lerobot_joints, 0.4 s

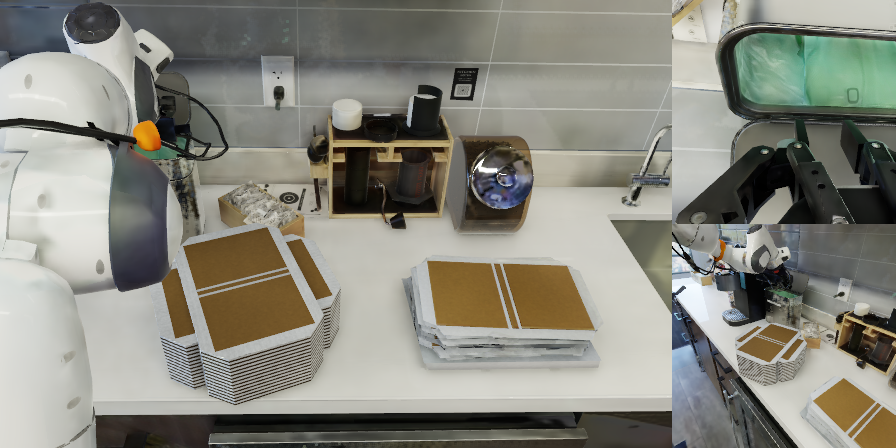R joints 3 30 10 -85 -10 155 5, 840 157 258, 63 11 -77, -18 98 0, 31. Camera -106 -212 777, 79 1 -62, 3 -100 2
{"j1.pos": 2.6, "j2.pos": 30.2, "j3.pos": 9.7, "j4.pos": -84.6, "j5.pos": -10.1, "j6.pos": 155.2, "j7.pos": 5.0, "grip.pos": 35}

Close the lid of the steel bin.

{"j1.pos": 5.8, "j2.pos": 29.1, "j3.pos": 4.9, "j4.pos": -86.0, "j5.pos": -12.8, "j6.pos": 166.8, "j7.pos": 10.3, "grip.pos": 34}
